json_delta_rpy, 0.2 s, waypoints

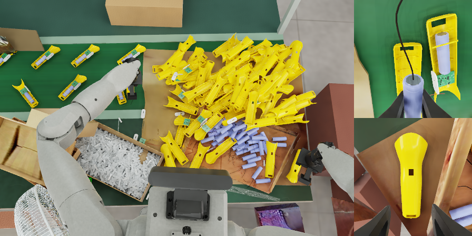R 353 -511 91, 0 0 -100, 41 91 0, 45. L 711 293 63, 10 21 -97, -19 96 19, 18. Camera 30 24 1391, 36 2 -93, 6 -100 0

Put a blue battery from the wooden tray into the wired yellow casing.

{"right": {"position": {"x": 0.1, "y": 0.1, "z": -0.1}, "rotation": {"roll": -0.1, "pitch": 0.5, "yaw": 0.1}, "grip": 0.51}, "left": {"position": {"x": 3.5, "y": 3.3, "z": -27.0}, "rotation": {"roll": 0.1, "pitch": 0.5, "yaw": -0.2}, "grip": 0.03}}
